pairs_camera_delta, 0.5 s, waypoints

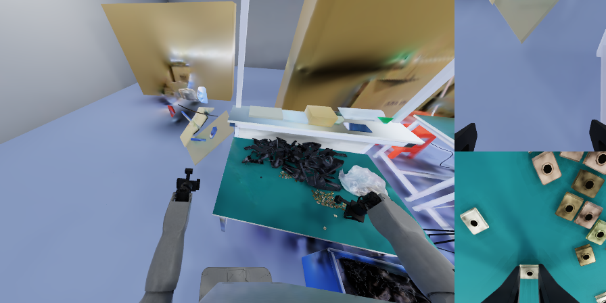R 700 378 746, 1 69 72, 69 -53 50, 14. L -243 190 834, -11 -13 98, 99 11 12, 89. Base. Camera 817, 0 -69 -72

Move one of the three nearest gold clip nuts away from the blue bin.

R: position x=+5 y=-20 z=-19 rotation rx=+0.3 ry=+0.5 rz=-0.5 grip=-4 | L: position x=+0 y=+0 z=+0 grip=+1 | base forward=+0 left=+0 turn_left=+0.0
